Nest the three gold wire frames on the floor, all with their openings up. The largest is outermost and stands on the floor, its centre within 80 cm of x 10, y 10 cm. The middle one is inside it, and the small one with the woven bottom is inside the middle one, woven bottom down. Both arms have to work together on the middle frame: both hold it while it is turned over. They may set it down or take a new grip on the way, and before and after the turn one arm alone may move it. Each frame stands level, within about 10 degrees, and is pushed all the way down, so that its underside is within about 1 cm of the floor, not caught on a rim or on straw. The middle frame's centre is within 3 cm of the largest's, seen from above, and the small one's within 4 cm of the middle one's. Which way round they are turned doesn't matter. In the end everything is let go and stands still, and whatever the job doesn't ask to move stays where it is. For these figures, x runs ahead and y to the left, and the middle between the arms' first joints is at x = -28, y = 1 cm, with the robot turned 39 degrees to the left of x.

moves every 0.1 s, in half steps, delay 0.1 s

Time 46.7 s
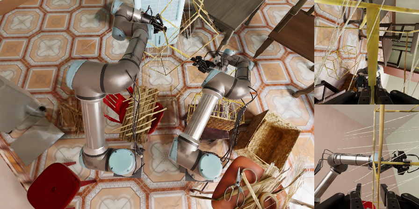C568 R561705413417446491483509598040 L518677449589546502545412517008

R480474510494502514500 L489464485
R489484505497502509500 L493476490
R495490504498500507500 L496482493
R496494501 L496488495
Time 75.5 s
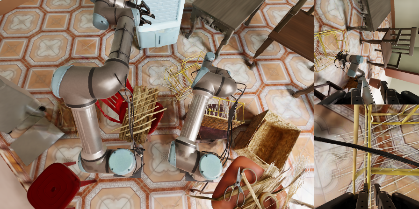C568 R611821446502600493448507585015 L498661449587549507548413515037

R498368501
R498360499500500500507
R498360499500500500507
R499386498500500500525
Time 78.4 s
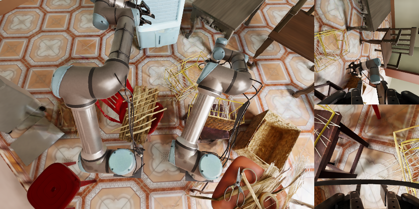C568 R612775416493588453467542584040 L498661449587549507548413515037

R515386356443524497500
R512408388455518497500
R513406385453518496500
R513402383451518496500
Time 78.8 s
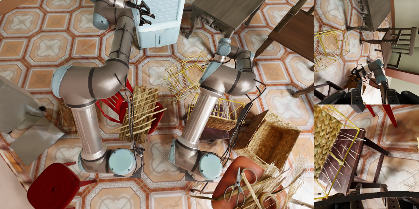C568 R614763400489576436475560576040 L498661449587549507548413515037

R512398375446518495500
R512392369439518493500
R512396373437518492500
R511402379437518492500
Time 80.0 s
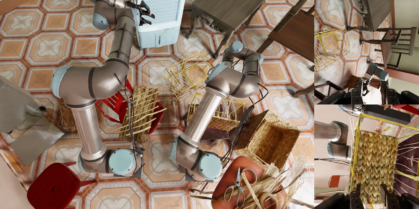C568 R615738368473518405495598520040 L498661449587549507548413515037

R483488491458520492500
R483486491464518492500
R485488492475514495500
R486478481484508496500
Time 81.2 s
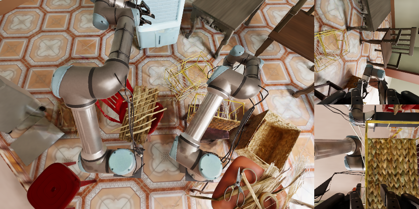C568 R611733363464500407500600500040 L498661449587549507548413515037

R500496500
hold
hold
hold
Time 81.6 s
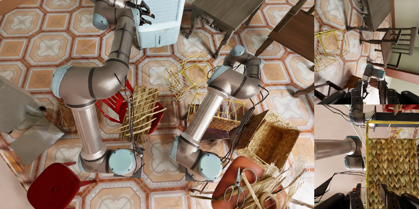C568 R611732363464500407500600500040 L498661449587549507548413515037

hold
R496496493
R492492486500498500500
R487490477500496500500
R484488469
R482490462500494500500
R481492458500494500500
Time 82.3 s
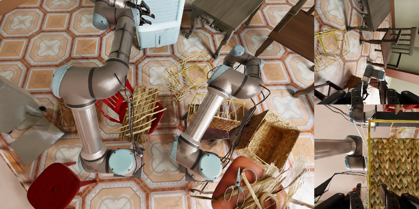C568 R610731360465500406500600500040 L498661449587549507548413515037

R480494456
R482496455
R483498459
R486500462
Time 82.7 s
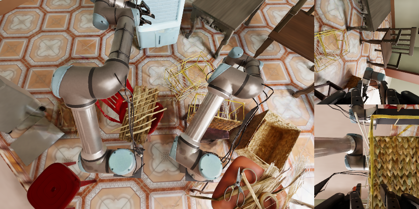C568 R608730355466500406500600500040 L498661449587549507548413515037

R489502472
R494502479
R496502487500498500460
R498500492500498500460
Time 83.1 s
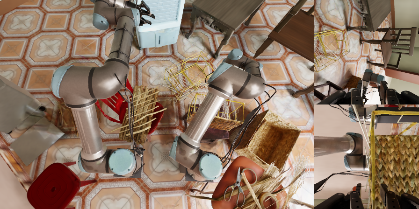C568 R606730352467500406500600500040 L498661449587549507548413515037

R498500494500498500460
hold
R499500498500500500469
R499498498500500500484
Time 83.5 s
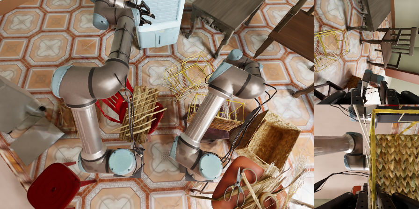C568 R606730351467500406500600500008 L498661449587549507548413515037

R500488500500500500492
R500478500500500500492
R498450507510500497492
R498426513519500494492
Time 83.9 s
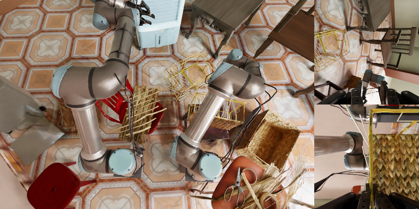C568 R606728351467500406500600500008 L498661449587549507548413515037

R494420523533500490492
R491422532546500486492
R491434538555500483492
R490444543561500481492
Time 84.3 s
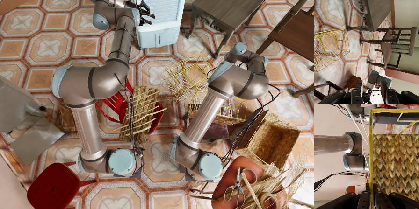C568 R606719354468515407505599515008 L498661449587549507548413515037

R489454545563500481492
R489460545564500478492
R489464547564500478492
R489468547564500478492
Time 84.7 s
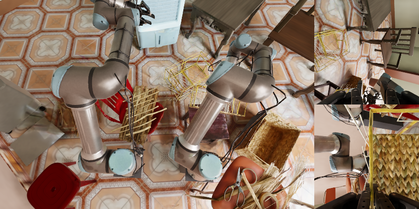C568 R604714359470542414513591540008 L498661449587549507548413515037

R491472545559500482492
R492476542555500483492
R492480536546500486492
R494484529538500488492
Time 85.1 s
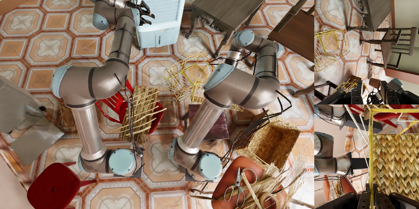C568 R603710364475564427520577561008 L498661449587549507548413515037

R496488520527500492492
R496492514519500494492
R499496509511500497492
R498498507506500498492
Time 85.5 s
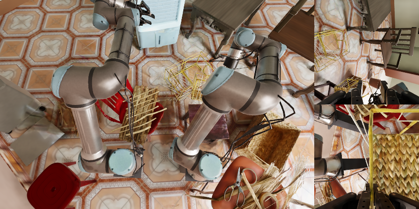C568 R603709366477572435522569569008 L498661449587549507548413515037

R499498504
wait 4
R505510515504498501492
R512538555514490504492
R524582612526476509492
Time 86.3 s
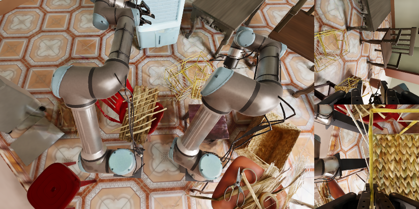C568 R603709367478574436522567570008 L498661449587549507548413515037

R533634678540462515492
R540682741554446519492
R531656704546454515492
R527684734553444515492
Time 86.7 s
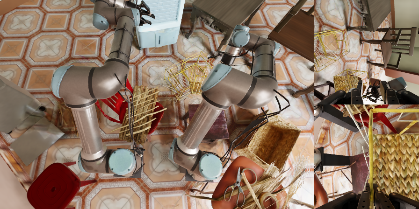C568 R607725389482583447506555583008 L498661449587549507548413515037

R517638673539458511492
R512668705547446511492
R505690729553436511492
R501658688542446508492
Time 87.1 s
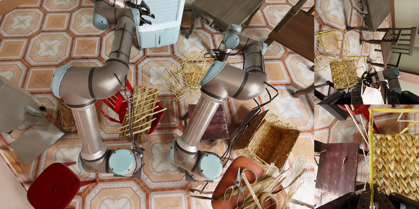C568 R609744413488591461485538591008 L498661449587549507548413515037

R494672700546440507492
R485670691545440505492
R481662677543442504492
R481634644537452503492
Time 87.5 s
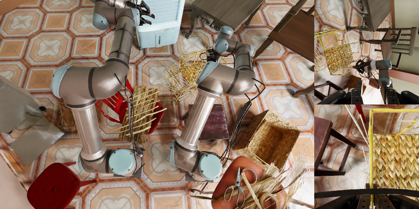C568 R608764438493597477461519590008 L498661449587549507548413515037

R485594596523466501492
R490558555515480502492
R494534529506490500492
R497518511502494501492
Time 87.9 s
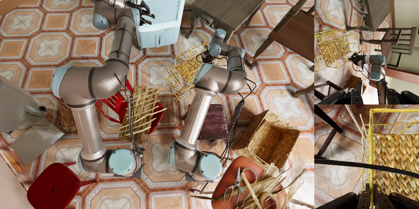C568 R607774449495599486449509585008 L498661449587549507548413515037

R499512504
R498508501
R500506500
R499504498
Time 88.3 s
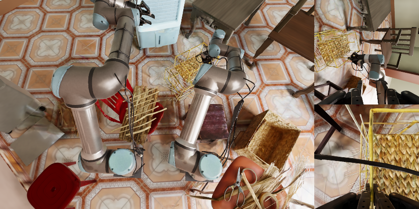C568 R606775450494599486448509585008 L498661449587549507548413515037

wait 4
R500508500
R500516500
R500528500499502498492
R498538501
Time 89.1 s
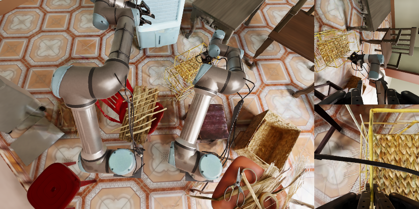C568 R606777450494599486448509585008 L498661449587549507548413515037

R498544501
R498548501
R498550501
R499550502
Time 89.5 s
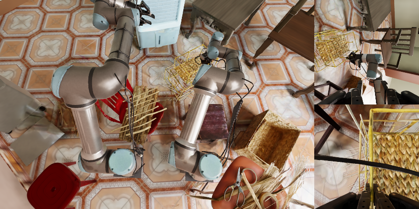C568 R606782450495599486448509585008 L498661449587549507548413515037

R499550502
R501548502
R499548504
R499548504
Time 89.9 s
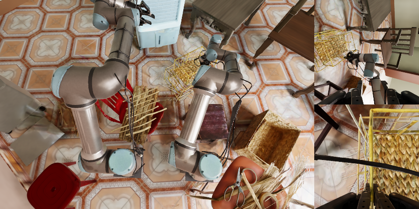C568 R606788450495599486448510585008 L498661449587549507548413515037

R497548505
R497548505
R497548503
R497548503
